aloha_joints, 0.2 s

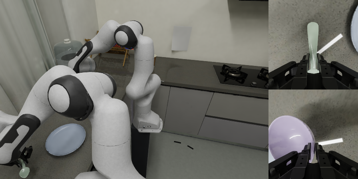R joints -37 3 29 -138 29 142 -58, 508 -323 112, 13 31 -94, -29 -90 -33, 11. L joints 98 -25 -108 -132 -34 138 10, 517 212 84, 5 1 -100, -66 -75 -4, 15. Camera -114 472 816, 18 -79 -58, -97 -22 0
[1.714, -0.435, -1.891, -2.310, -0.598, 2.404, 0.175, 0.18, -0.637, 0.045, 0.502, -2.410, 0.511, 2.472, -1.011, 0.12]

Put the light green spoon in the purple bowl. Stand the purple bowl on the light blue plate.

[1.694, -0.419, -1.865, -2.318, -0.586, 2.354, 0.158, 0.00, -0.645, 0.044, 0.494, -2.389, 0.504, 2.420, -1.004, 0.00]
